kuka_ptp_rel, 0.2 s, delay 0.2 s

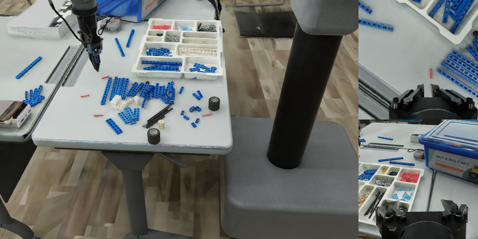R joints -125 68 70 136 31 -27 -25, 290 -334 122, 78 19 -60, 23 -97 -1, 88. L joints 150 83 -85 -44 -19 -21 64, 630 79 38, -1 -1 -100, -61 80 -1, 13. Camera 326 934 568, 5 -77 -64, -100 -7 0

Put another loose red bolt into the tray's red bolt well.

L: PTP_REL {A1 -0.12, A2 -0.12, A3 0.00, A4 -0.25, A5 0.09, A6 0.11, A7 0.03}
L: GRIP(14.1)
